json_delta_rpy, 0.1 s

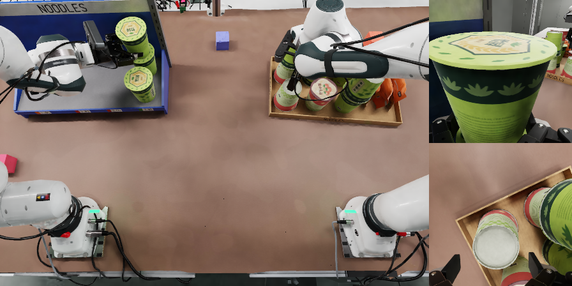R 482 -282 159, -1 0 -100, 87 -49 -1, 90. L 605 312 214, 43 -85 -30, -89 -46 1, 79. Camera -91 13 1034, 35 1 -94, 0 -100 -1

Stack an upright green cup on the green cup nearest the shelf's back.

{"right": {"position": {"x": -0.4, "y": -0.2, "z": -8.7}}, "left": {"position": {"x": 0.2, "y": 1.2, "z": -1.9}, "rotation": {"roll": 0.3, "pitch": 0.2, "yaw": 0.2}, "grip": 1.00}}
